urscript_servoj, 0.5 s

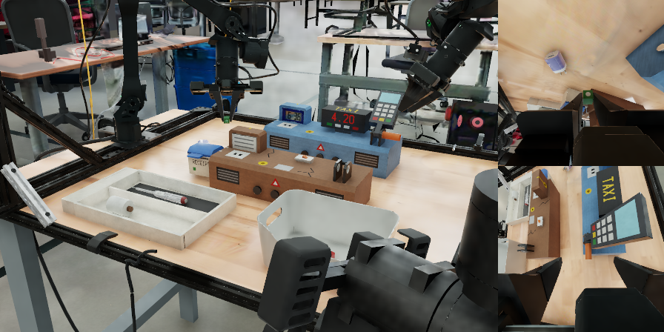R joints -47 85 65 -56 -31 -36, 162 -201 161, -20 50 -84, 96 -6 -27, 79. L joints 43 94 60 -63 28 -74, 99 219 99, -44 -24 -87, 47 -88 0, 13. Camera -844 -372 426, 81 45 -38, 49 -87 -1
servoj([-0.8239, 1.4840, 1.1266, -0.9729, -0.5340, -0.6269]) # right
rq_move(2) # right
servoj([0.7554, 1.6396, 1.0462, -1.1075, 0.4948, -1.2903]) # left
rq_move(212) # left

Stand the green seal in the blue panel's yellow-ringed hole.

rq_move(1) # right
servoj([0.6785, 1.4650, 0.9967, -0.7410, 0.2921, -0.9711]) # left
rq_move(255) # left
